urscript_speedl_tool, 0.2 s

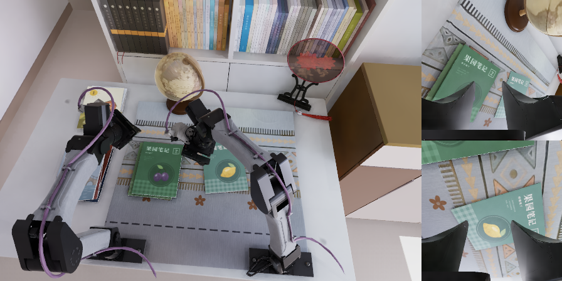R -11 854 431, -32 95 6, 22 1 98, 66. L -253 770 471, 11 69 72, 73 -54 41, 42. Camera 966, 2 87 50, 100 -2 0

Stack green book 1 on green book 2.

speedl(in_tool([0.037, 0.036, 0.122, 0.21, -0.15, -0.61]), a=5) # right
rq_move(21) # right
speedl(in_tool([0.005, -0.002, 0.002, 0.00, 0.00, 0.00]), a=5) # left
rq_move(131) # left
